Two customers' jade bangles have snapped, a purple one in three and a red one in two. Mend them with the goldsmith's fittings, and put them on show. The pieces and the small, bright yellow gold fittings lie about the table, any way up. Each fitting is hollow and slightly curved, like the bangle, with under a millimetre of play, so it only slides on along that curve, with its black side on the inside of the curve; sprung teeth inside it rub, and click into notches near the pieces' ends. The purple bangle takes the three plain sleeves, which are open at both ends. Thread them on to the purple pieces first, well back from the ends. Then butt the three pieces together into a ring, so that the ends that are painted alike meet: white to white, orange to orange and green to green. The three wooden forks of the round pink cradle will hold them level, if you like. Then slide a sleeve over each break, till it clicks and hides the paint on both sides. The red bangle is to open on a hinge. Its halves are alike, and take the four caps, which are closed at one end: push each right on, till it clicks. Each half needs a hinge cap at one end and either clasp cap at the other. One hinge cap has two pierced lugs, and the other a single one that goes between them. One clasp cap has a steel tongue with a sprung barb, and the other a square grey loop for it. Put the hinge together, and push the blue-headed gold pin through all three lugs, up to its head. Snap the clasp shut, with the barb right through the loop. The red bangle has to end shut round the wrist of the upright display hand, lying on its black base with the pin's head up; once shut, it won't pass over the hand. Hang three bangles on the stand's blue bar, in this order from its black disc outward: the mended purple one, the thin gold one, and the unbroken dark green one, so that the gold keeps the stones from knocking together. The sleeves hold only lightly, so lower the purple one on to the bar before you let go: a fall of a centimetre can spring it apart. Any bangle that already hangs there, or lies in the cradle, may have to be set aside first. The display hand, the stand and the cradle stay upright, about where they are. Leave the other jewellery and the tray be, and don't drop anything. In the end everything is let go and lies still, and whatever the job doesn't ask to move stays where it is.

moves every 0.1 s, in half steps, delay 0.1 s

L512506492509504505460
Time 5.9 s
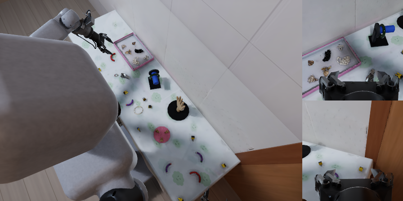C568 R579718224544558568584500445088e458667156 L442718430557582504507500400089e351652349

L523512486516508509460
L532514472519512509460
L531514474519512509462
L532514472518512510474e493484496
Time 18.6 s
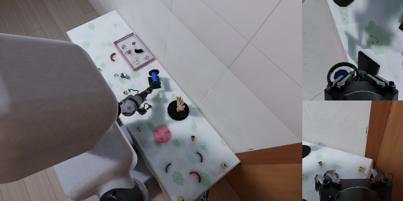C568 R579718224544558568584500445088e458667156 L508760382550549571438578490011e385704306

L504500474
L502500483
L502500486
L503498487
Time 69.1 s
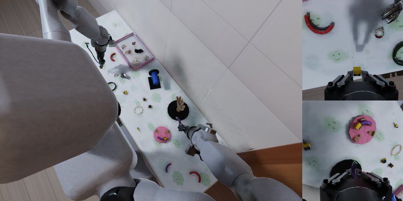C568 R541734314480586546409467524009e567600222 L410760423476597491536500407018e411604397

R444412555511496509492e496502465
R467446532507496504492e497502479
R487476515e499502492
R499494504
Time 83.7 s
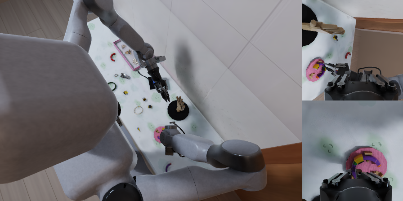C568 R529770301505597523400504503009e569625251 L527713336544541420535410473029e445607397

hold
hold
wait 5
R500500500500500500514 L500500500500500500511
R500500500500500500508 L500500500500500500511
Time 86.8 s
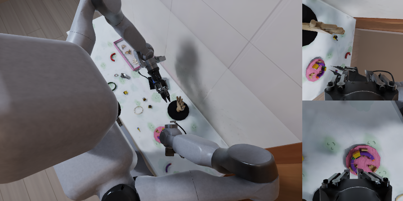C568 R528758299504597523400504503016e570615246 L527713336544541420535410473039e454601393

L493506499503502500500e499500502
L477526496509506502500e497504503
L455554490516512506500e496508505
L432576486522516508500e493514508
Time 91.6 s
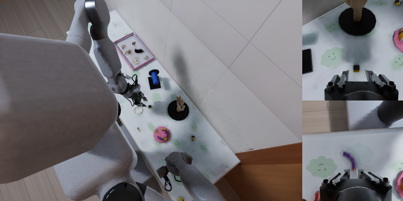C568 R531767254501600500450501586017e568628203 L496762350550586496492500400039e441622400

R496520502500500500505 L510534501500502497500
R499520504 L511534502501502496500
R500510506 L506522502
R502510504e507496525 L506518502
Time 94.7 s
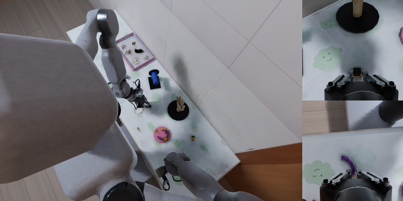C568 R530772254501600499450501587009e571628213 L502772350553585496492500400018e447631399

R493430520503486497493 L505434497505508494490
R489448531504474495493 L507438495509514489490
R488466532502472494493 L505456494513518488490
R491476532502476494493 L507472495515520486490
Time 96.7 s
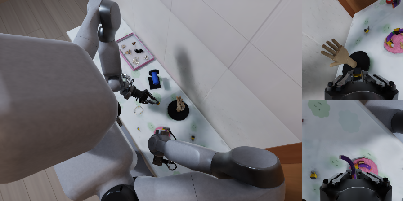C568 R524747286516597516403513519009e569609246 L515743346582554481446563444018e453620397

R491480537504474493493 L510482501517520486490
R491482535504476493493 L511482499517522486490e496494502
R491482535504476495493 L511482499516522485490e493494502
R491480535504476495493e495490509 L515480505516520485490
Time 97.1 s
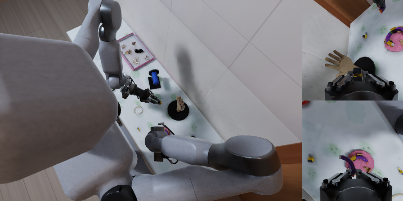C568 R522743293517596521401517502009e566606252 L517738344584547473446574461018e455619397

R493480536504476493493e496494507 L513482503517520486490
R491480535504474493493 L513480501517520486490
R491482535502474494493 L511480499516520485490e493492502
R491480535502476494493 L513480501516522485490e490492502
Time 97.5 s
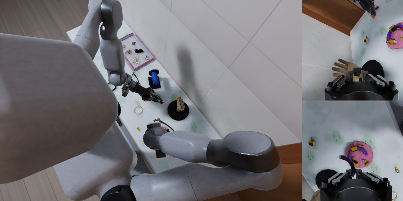C568 R520740299517595526404522484009e565604254 L520734343584541465450584478018e456617396

R493480536504476493493e500498500 L516480503516520485490
R493480536504474493493e504504493 L517480502519520484490
R491482535504476495493 L514480499517522486490
R491482535504476495493 L511480499516522485490e496488499
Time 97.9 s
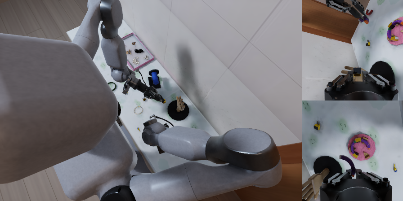C568 R519736306516594531409526467009e564602255 L523730343582537456457590496018e456615396

R493482536504476493493 L513480501516520485490e490490502
R493480536504476493493e499496502 L516480503516520485490
R493480536502476494493e501496496 L517478502517522483490
R491482535504478495493 L516478500517520483490
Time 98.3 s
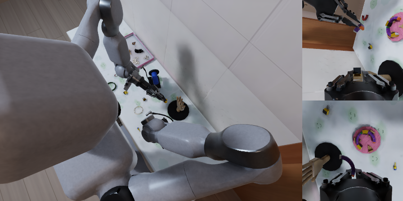C568 R517732313514592535418531452009e562598257 L526726342578533447469594513018e456612395

R494480537505476494493 L513480498516520485490
R493480536504474493493 L513480498517522486490e497486497
R494480537504476493493 L513480501517522486490e496486499
R493480536502476494493 L519476503516520485490
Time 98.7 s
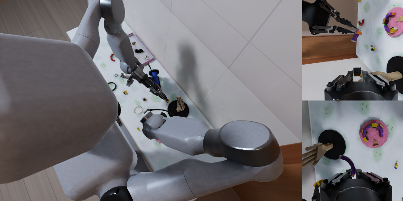C568 R515729320512591540429536439009e560594259 L528722341573532439482594528018e459609394

R494480534502476494493 L517478499516520485490
R495480536504476493493 L515478497517522483490
R497488521502486494493 L510486501509512489490
R499490520503490497493e500496497 L510490501508510491490e496496502
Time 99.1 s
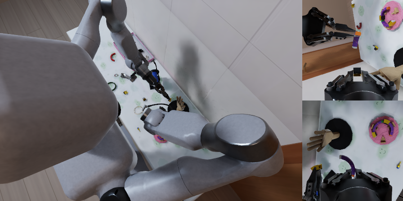C568 R514726326509590543441540430009e557590261 L531718341568532433495592539018e460606392

R497488521503486497493e501496496 L505490494509514489490e497496500
R499486523503488497493 L510488498509512489490
R500490516501494498493 L506492500505506494490
R501492514 L501496496503504497490
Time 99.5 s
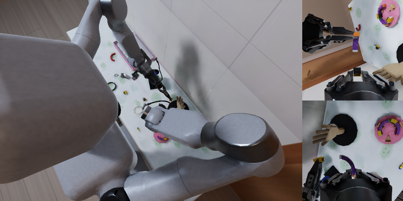C568 R514724329507589544447541426009e556588261 L532716340564532430504590544018e461606392

R502494513501496498493 L495500493
R504492514 L495500490
R504494511e507504492 L495502490501502498490
R504494511e507506492 L494504489
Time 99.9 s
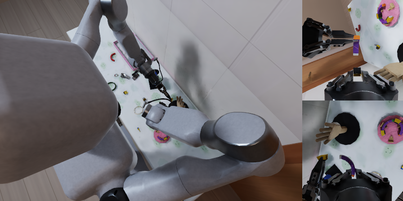C568 R515723331507589545448542425009e556587261 L531716339564532430506589545018e461606392

R502494510 L492504491e490504505
R502494510500498500493 L492504491e488504505
R501494508 L497500495
R500496506 L497500495
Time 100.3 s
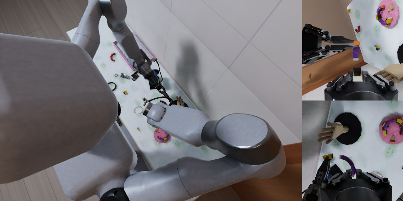C568 R516722332507589544449541425009e556588260 L531717338563532429506589545018e460606392

L495500496
L497500497
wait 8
R505498504500494500493
R509496508500490500493
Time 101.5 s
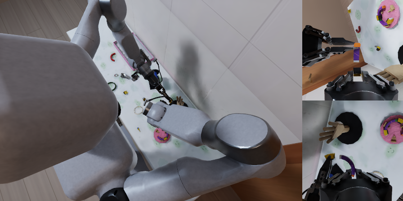C568 R515721333505589545451542424009e556587259 L530717338563532429506589545018e460606392

R518498507500494500493
R513500503e509504484
R510500501e512510486
R502500501
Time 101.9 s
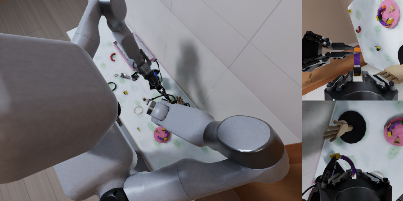C568 R517721334504589545453542422009e556586258 L530717338563532429506589545018e460606392

R502498504
R503498503
R505498504
R505498504
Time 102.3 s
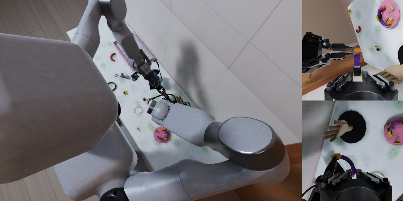C568 R517721335504589545453541422009e557587257 L530717338563532429506589545018e460606392

R505498507e507506492
R506496508e508506491
R506496508
R505496507
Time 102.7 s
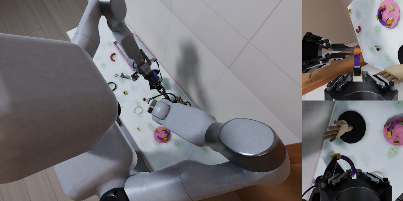C568 R517721335504590544453540422009e557587257 L530717338563532429506589545018e460606392

R505496507
R505496507
R505496507
R505496507
R505496507
R505498507
R503500503
R500502497
R495502493
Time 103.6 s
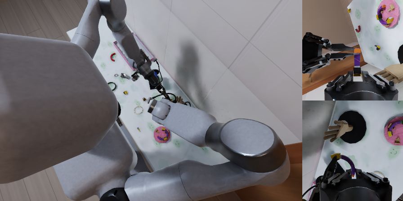C568 R518721335504589545452541422009e558588256 L531717338564532430506589545018e460606392

R494504492
R494504492
R495504493
R495504493
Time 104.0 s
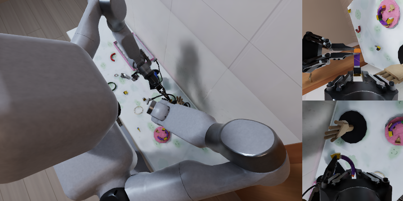C568 R517721335504589545453542423009e558588256 L530717337563532429506589545018e460606392

R497504495
R497504495
R497504495
R497504495
R497504495
R497504495
R497504495
R498502496
R498502496
R498502496
R498502496
R498502496
R498502496
R498502496
R500502497
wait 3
R498500499499500502493
R496498502497502503493
R500496506
R503494508
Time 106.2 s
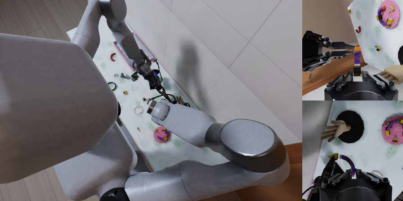C568 R517721334503590544451540422009e558588256 L530717337563532429506589545018e460606392

R502496507
R502494507
R502494507
R503494508
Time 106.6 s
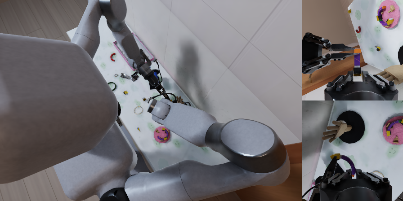C568 R517721335503590544451540422009e558588256 L530717337563532429506589545019e460606392

R502496507
R500496506
R499496504
R499496504
R499496504
R499498504
R499498504
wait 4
R503498503504488498493
R507498501507478495493
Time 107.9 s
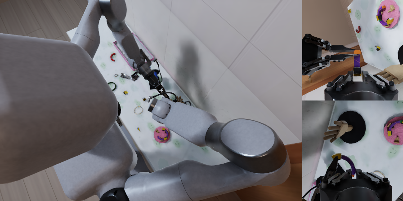C568 R518720335502590544455541421009e557587256 L530717338563532430506589545019e460606392

R508498499505486497493
R508498499501484493493 L498500496
R510502495498474487493e498494496
R512502495500470484493e500496494
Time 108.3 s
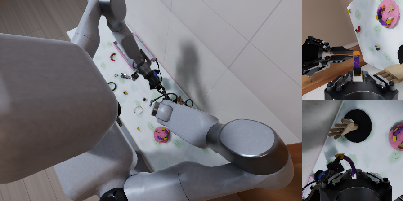C568 R519720335501589546471544415009e556584256 L530717338563532429506589545019e460606392

R513500498502472486493
R513500498500472484493 L498500496
R513500501499472483493 L498500496
R510498501501484490493e505504494
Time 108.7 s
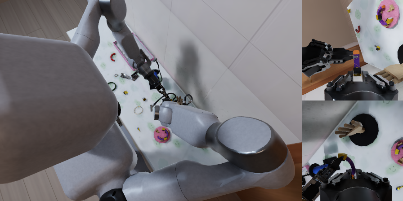C568 R521721335501589546495546411009e555582256 L530717338563532430506589545019e460606392

R504498501e516514485 L498500496
hold
hold
hold
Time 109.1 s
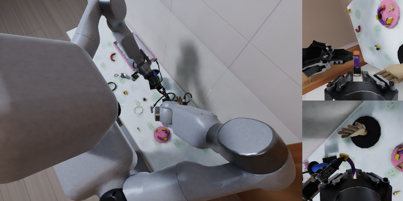C568 R521720335501589546497546411009e555582256 L530717338563532430506589545019e460606392

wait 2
R504500501500494494493
R507500501501486487493
R506500500501490490493e503502500
Re509508492
hold
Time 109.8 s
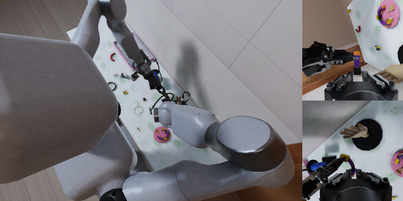C568 R522721334503588547505547412009e554582256 L530717338563532429506589545019e460606392

hold
hold
L500500500500502500514
L500500500500502500512
L500500500501502498510
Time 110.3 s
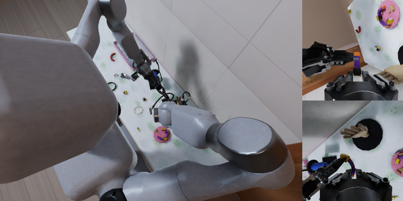C568 R522720336503588548505547412009e555583256 L530717337562532429506589545027e460606392

R504504493 L505498504
R502504494 L506498505
R502504494 L506498505
R501504493 L506498505
R501504493 L498496514
R501504493 L490492523
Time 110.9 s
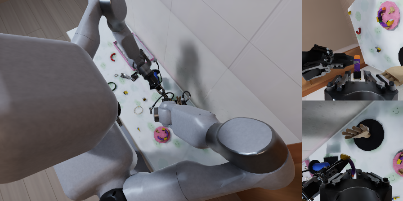C568 R522720336503588548505547412009e555583255 L529717337562531428507589545029e459606393

R501504493 L485490529
R501504493e516518485 L485490529
R501504496e517520483 L485490529
R494502500 L485490529e465492510
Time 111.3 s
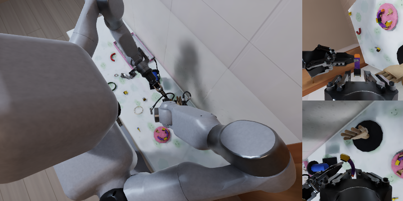C568 R523720335503588547505547412009e557585254 L526715341562531428507589545029e456605393

R495508496499514504493 L492494522e468496509
R495518490498530509493 L504496514
R489522488498536511493 L506498508
R489522488501536511493 L505498507
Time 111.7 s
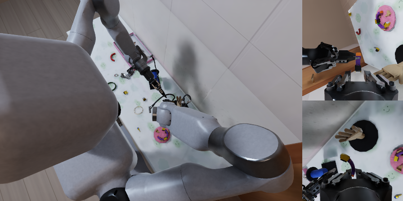C568 R523723333508589545486545412009e560591254 L524714343562532428507589545029e453604394

R489522488501534511493 L505498507
R486522485498534511493e509534513 L505498507e482502506
R489520488498536511493e503526521 L503498505e479502506
R492520491498534509493 L505498507
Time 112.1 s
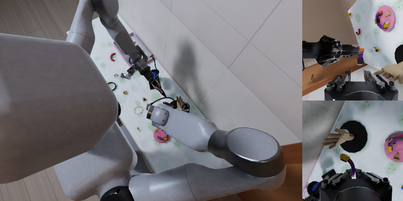C568 R522727330513590542460543419009e564600254 L524714343562532428507589545029e452604395

R492522488499534510493 L503500505
R491522489499536510493e504532517 L503500505
R492522488499536510493e497520524 L502500507
R494520492499534510493 L502500507
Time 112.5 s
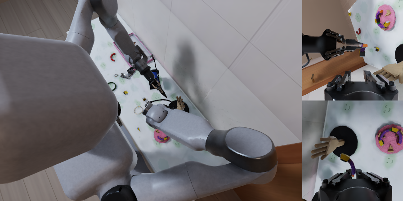C568 R522731328518591537437539433009e565608256 L524714343562532428507589545029e451605395

R494522489499536510493 L502500504
R495522490499536510493e493514526 L502500504
R492524488498536511493e484492537 L502500504e486502504
R502518491498534506493 L502500504e485502505
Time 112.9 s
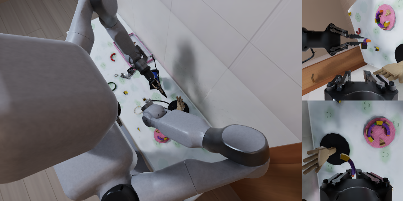C568 R520736325519593531418532453009e565613259 L524714343562532428507589545029e450605395

R499520489499534507493 L503498505
R492522491499536510493 L502500504
R494522489499536510493e497518513 L502500504
R495520490499536510493e499520510 L502500504
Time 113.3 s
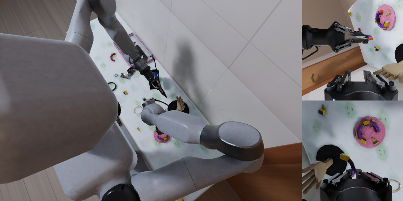C568 R520740323521595525406526477009e565617262 L524714343562532428507589545029e449605396

R496522486498536509493 L502500504
R495522490498536509493 L502500504
R495522490499536510493
R495522490499536510493e511554478
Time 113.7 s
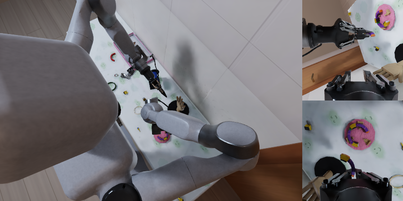C568 R520744320520596518402520503009e566623262 L524714343563532429507589545029e449605396

R495522488498536509493e510556477
R491522489499538510493
R494520489499536510493
R495522488499536510493
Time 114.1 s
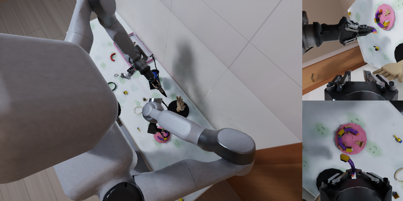C568 R519749317518598511405514529009e567631259 L525714344563532429507589545029e449605396

R496522489499538510493
R495522488499536510493
R496520489499536510493e500508497
R495522488496536510493e500502500
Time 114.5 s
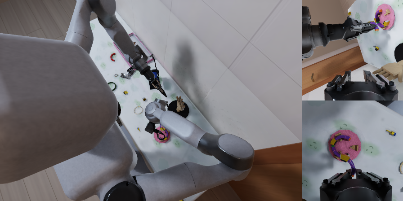C568 R518753314512599507416507554009e568637255 L525714344563532429507589545029e449605396

R499522489498536509493
R495522488499536510493
R493522486499536510493e501506493
R494522489499538510493e500498500
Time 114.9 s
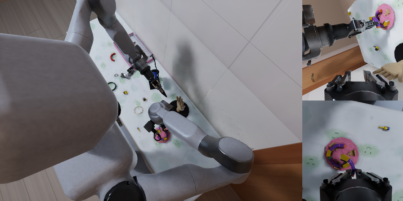C568 R517757311507600503433502575009e568639253 L525714344563532429507589545029e449605396

R499522489498536509493
R499522489498532509493
R495516493498520506493
R496512499500510503493e497484519
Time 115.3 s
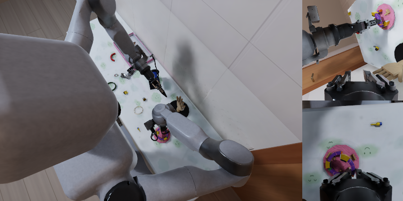C568 R517761309502600500451501587009e568640252 L525714344563532429507589545029e448605396

R496512502e496476526 Le490502502
R503512497498502499493 Le490502502
R500512497
R497512497499502502493
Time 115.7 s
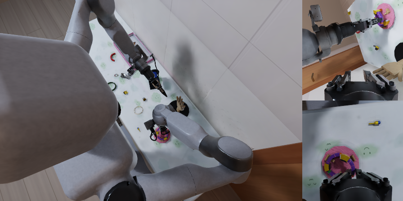C568 R517763309502600501453500588009e568638254 L525714344563532429507589546029e448605396

R497514497e497488516
R497512497500502503493e496484520
R503506500
hold
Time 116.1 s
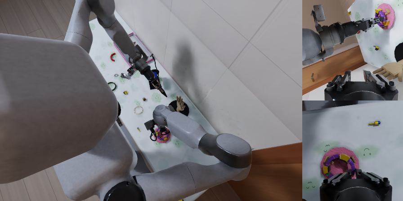C568 R517765309500600501454499589009e567637256 L525714344563532429507589545029e448605396

hold
hold
R497506500498502499493
R496510502498504499493
R493512499497504500493
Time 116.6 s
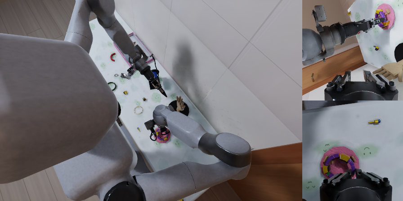C568 R517766309501600501456500590009e567637257 L525714344563532429507589545029e448605396

R496510499
R497510500e495496515
R497512500e495494515
R503508500
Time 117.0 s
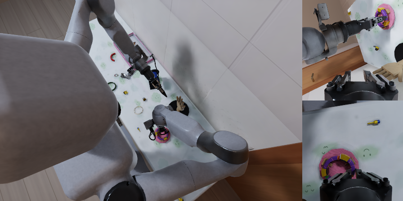C568 R516769309501600500457501590009e566638259 L525714344563532429507589545029e448605396

R503506500
R501506498
R500508497
R498508496
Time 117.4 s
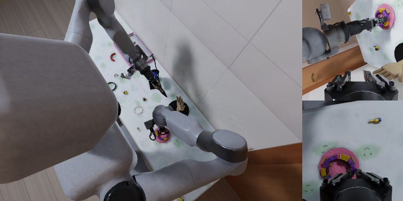C568 R517770309501600500457501590009e566638260 L525714344563532429507589545029e448605396

R500508497
R500508497e496494510
R498508499e496492510
R500504500
